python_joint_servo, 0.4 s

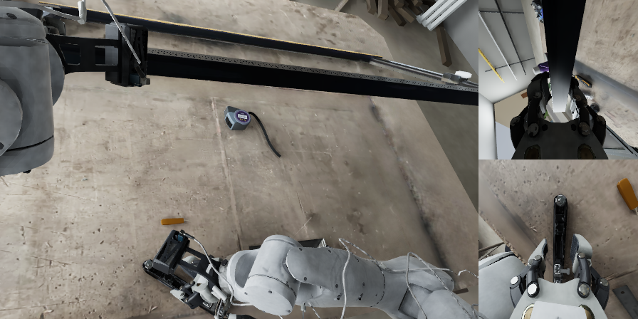R joints -43 -60 15 -120 -44 28 72, 273 41 30, 19 42 -88, 80 -59 -11, 46. L joints 20 -33 -52 -119 47 -43 -81, 521 263 374, 80 -1 -60, -60 -2 -80, 33. Camera 147 196 731, 47 -39 -79, -20 -92 33
right.servo_j([-0.749, -1.050, 0.262, -2.090, -0.761, 0.489, 1.258])
right.gripper.move(0.046)
left.servo_j([0.347, -0.580, -0.910, -2.070, 0.822, -0.757, -1.417])
left.gripper.move(0.033)

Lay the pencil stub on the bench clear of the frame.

right.servo_j([-0.535, -1.094, 0.278, -1.953, -0.573, 0.218, 1.310])
left.gripper.move(0.000)
